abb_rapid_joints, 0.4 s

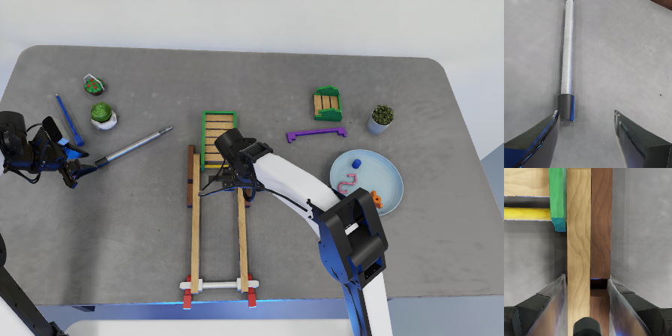R joints 37 126 97 -47 9 33, 404 -43 16, 26 1 -97, 4 -100 0, 32. L joints 19 113 81 -44 40 67, 427 332 71, 37 -54 -76, -80 -60 4, 45. Camera 3 -1 842, 48 -7 -88, -1 -100 8
T_ROB_R: MoveAbsJ [36.8,125.8,97.2,-46.5,9.2,32.6], vmax, fine, tool0;
T_ROB_R: g_MoveTo 32.3;
T_ROB_L: MoveAbsJ [18.6,112.7,81.1,-43.8,40.0,67.2], vmax, fine, tool0;
T_ROB_L: g_MoveTo 45.0;

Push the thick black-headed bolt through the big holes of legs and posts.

T_ROB_R: g_MoveTo 31.7;
T_ROB_L: MoveAbsJ [20.2,115.1,81.8,-41.9,41.1,68.9], vmax, fine, tool0;
T_ROB_L: g_MoveTo 46.0;
